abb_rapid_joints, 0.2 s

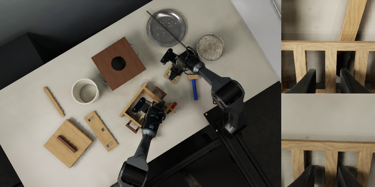R joints 8 119 -72 5 49 -20, 367 -243 13, 0 2 -100, 39 -92 -2, 25. L joints -46 116 -81 -1 60 -73, 233 -12 46, -1 1 -100, 36 -93 -1, 26. Camera 247 52 1331, 8 -5 -100, -52 -86 0
T_ROB_R: MoveAbsJ [8.1,118.9,-72.1,5.0,49.0,-19.9], vmax, fine, tool0;
T_ROB_R: g_MoveTo 24.6;
T_ROB_L: MoveAbsJ [-45.8,116.4,-81.1,-0.7,59.9,-73.5], vmax, fine, tool0;
T_ROB_L: g_MoveTo 25.7;

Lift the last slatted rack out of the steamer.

T_ROB_R: MoveAbsJ [7.9,114.9,-72.1,3.9,52.5,-17.9], vmax, fine, tool0;
T_ROB_R: g_MoveTo 25.3;
T_ROB_L: MoveAbsJ [-45.7,117.2,-79.9,-0.7,57.5,-73.5], vmax, fine, tool0;
T_ROB_L: g_MoveTo 25.3;
